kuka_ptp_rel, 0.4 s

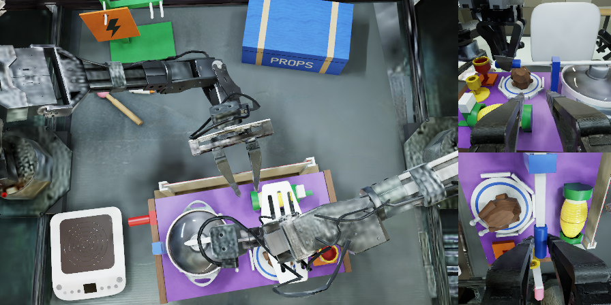R joints 21 14 -12 -4 89 14, -140 -74 205, 7 0 -100, 99 14 7, 14. L joints 18 29 4 -84 89 124, -69 -14 199, -97 -24 -9, -24 97 -1, 25. Camera -163 12 949, 21 1 -98, -2 -100 -1

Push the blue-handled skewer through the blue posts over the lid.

R: PTP_REL {A1 -0.28, A2 2.23, A3 -3.29, A4 -0.01, A5 1.04, A6 -0.35}
R: GRIP(0.0)
L: GRIP(25.4)
